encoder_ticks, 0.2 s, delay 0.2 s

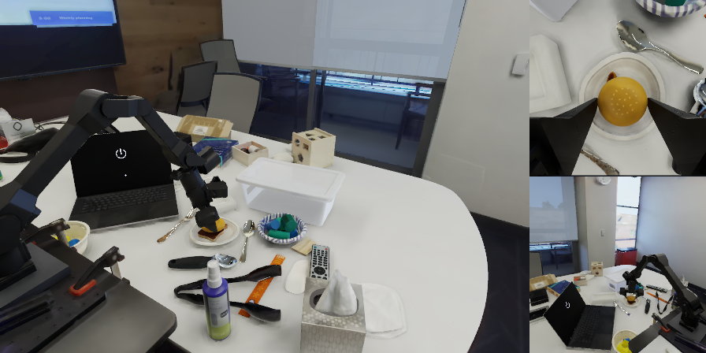R joints -6 145 88 -19 10 34, 471 -83 46, 22 -20 -95, -66 -75 1, 70. Camera -146 -633 616, 77 45 -45, 51 -86 0
1975,3697,3047,1836,2165,2431,70

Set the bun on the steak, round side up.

1970,3720,3054,1849,2152,2429,65
